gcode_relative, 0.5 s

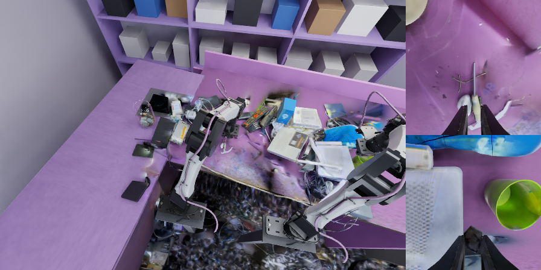R 343 -498 130, 17 -16 -97, 9 -98 18, 13. L 377 82 23, -1 1 -100, -6 -100 -1, 11. Camera -121 114 831, 52 10 -85, 18 -98 0

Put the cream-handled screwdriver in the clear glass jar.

T1 G91 G1 X-0.6 Y-34.1 Z-4.9 A0.1 B-0.8 C-4.6 S0.0
T2 G91 G1 X0.2 Y0.4 Z-0.1 A0.0 B0.0 C0.0 S10.0
